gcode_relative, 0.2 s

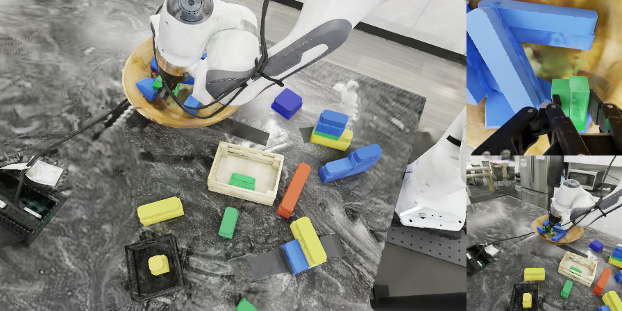R 697 -11 80, 36 -19 -91, 9 98 -17, 33. Camera 385 428 697, 13 -43 -89, -95 -31 1

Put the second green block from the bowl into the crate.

G91 G1 X-0.1 Y0.2 Z12.7 A0.2 B0.2 C0.2 S0.5
